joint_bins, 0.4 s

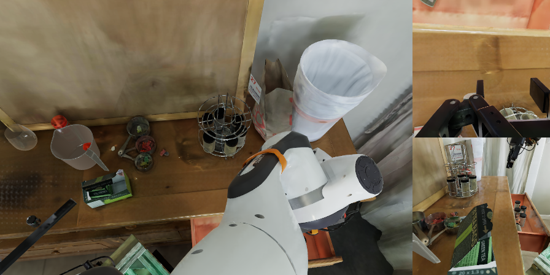R joints -1 -9 -6 -140 23 126 -76, 451 7 142, 0 35 -94, -81 55 20, 55. Camera 139 -4 896, 37 32 -87, 66 -75 0

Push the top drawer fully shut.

108 159 97 118 162 128 60 163
